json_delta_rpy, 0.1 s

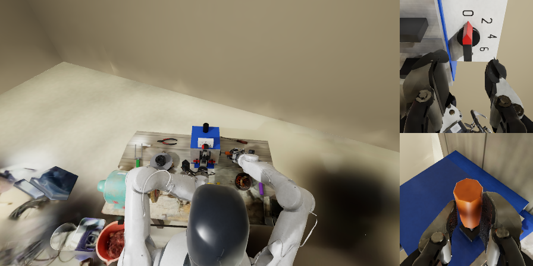R 650 -143 107, 69 32 -65, -68 0 -73, 23. L 552 33 224, 100 -3 -6, 6 -1 100, 34. Camera -42 31 1106, 65 4 -76, 9 -100 2

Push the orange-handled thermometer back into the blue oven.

{"right": {"position": {"x": -0.1, "y": 3.8, "z": -0.2}, "grip": 0.00}}
